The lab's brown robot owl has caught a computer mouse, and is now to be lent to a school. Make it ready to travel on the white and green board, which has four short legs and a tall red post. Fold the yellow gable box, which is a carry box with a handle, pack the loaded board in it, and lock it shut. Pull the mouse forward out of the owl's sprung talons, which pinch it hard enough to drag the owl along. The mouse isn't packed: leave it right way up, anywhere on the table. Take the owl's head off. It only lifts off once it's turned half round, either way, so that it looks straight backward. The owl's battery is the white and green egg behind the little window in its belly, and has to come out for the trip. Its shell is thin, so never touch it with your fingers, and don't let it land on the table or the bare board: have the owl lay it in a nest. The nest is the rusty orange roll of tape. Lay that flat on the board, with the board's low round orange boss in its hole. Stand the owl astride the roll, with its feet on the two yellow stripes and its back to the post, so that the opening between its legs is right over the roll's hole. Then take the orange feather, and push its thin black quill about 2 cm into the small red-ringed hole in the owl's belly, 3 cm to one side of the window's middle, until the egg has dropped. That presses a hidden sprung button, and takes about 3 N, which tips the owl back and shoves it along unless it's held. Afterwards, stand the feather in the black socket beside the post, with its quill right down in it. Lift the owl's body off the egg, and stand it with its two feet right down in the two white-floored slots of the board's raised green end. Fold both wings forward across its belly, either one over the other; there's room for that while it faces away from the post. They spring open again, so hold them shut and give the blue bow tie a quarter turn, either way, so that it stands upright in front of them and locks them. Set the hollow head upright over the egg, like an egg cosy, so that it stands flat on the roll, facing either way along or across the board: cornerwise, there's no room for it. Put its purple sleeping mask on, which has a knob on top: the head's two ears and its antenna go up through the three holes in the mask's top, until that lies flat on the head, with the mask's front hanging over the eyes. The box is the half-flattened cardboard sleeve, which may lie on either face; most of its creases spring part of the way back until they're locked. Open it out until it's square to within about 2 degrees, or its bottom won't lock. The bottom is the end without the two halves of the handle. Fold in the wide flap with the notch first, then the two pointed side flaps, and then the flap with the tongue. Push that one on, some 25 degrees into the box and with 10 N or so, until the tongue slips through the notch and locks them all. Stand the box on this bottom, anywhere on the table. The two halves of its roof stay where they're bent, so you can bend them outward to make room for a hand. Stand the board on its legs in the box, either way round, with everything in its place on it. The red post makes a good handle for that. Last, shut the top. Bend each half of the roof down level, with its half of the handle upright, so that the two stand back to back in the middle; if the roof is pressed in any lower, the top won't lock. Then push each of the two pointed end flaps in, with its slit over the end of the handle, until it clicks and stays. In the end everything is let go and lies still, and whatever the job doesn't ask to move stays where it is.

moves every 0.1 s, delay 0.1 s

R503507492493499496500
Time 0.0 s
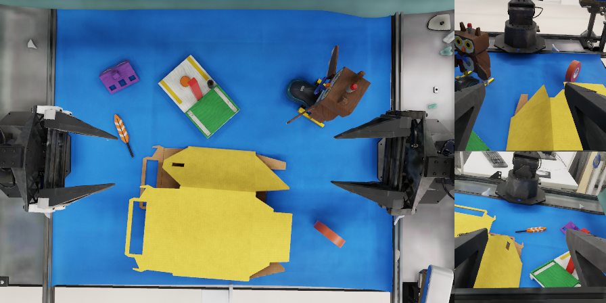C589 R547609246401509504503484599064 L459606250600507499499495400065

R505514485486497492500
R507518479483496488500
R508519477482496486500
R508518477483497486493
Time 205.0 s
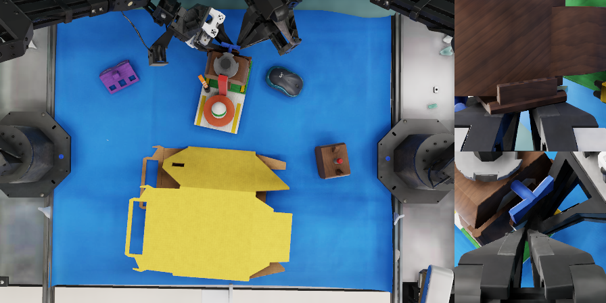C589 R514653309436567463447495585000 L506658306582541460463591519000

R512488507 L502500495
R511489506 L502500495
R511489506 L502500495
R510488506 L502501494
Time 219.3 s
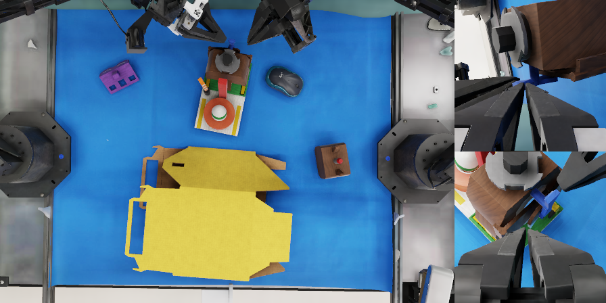C589 R518647309436570468448491585000 L499643307582541460463591519000

L490496507
L491496506
L492496505
L492496506
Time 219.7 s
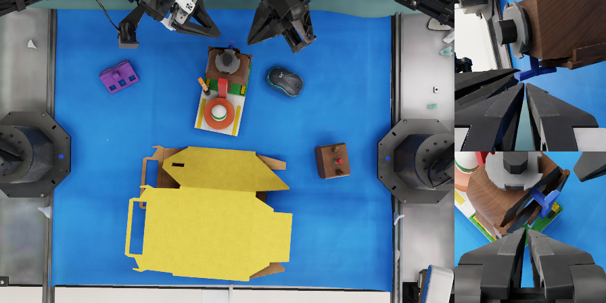C589 R518647309436570468448491585000 L496641309582541460463591519000

L492496505
L494497504
L497499503
L499500502
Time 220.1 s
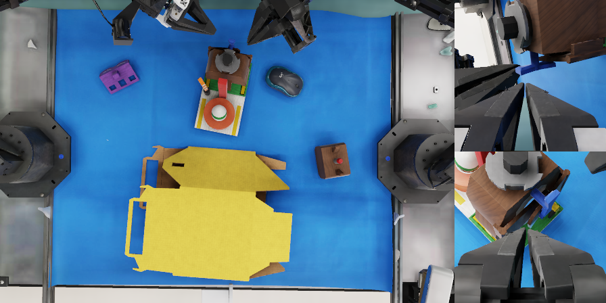C589 R518647309436570468448491585000 L494640310582541460463591519000

L499500502
L498500502
L499499502
L499500502
L499500503
L498500502
L498500502
L499500502
L499500502
L499500502
L499500503
L499500502
R510500489500499496514 L498498502501494500514
R520501477500499492508 L497495502502488501507
R526498470500499490505 L497494502503485501500
R527496466501498489504 L496494500504485501500
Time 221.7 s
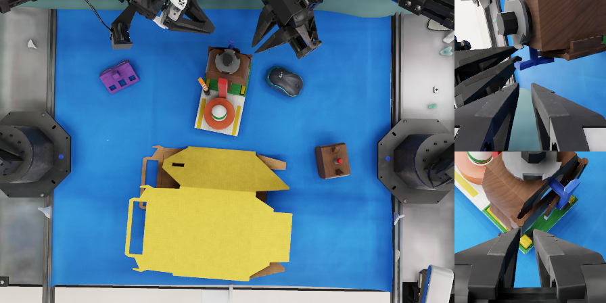C589 R523648305441574467447495585009 L493639311585543468461590517007

R527496465502498489506 L495496498504485501500
R528497465502497489505 L494497497504485501500
R528498466503497490508 L493499496504486502507
R529499465503496490507 L490501497505486503507
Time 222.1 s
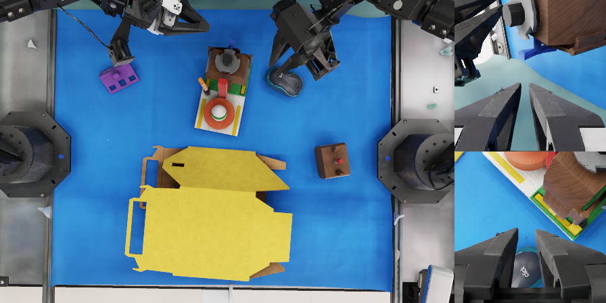C589 R532647294452581467446502584015 L492637310588545486457589514006

R529500466503496490500 L489502496505486503505
R529500466504495490508 L487504495505486504506
R529501466505495490508 L485505494505486504506
R529501467505495491505 L484506493505486505500
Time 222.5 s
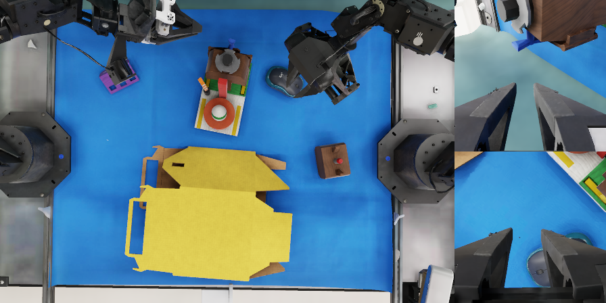C589 R542647282463587468443506582024 L488636308588548505452587511015

R529502467506494491500 L482509492504486506506
R530503467506493491500 L480510492504487507505
R530503468506493492500 L479511492504487507500
R530503468507491493500 L477512491504487508506
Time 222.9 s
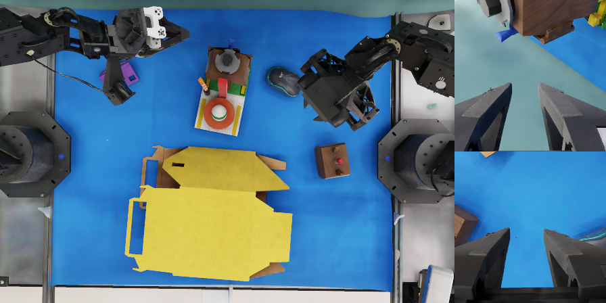C589 R551647271474592472439506579027 L482637305583552522445583508021

R530503468508490493500 L476514490504487509506
R529504468509490494500 L475515490504487509500
R529504468509488495500 L472517489504488511507
R530505469510486496500 L473517489505489509507
